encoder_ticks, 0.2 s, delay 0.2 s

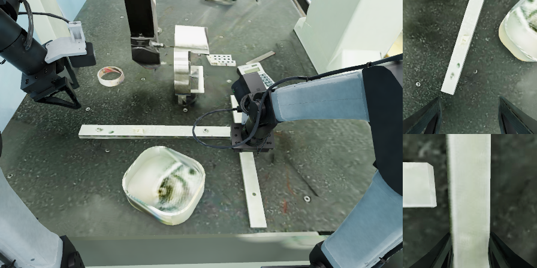R joints 20 98 53 -27 7 19, 330 -132 16, 32 -1 -95, -1 -100 1, 38. L joints 17 101 100 -86 22 88, 335 260 201, 15 -35 -92, -95 -31 -4, 60. Camera -66 21 553, 63 -5 -77, -3 -100 4
2275,3163,2647,1739,2126,2267,38,2237,3197,3183,1075,2302,3054,60

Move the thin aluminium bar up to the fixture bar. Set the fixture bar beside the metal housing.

2275,3163,2647,1739,2126,2267,0,2242,3222,3176,1062,2297,3063,60
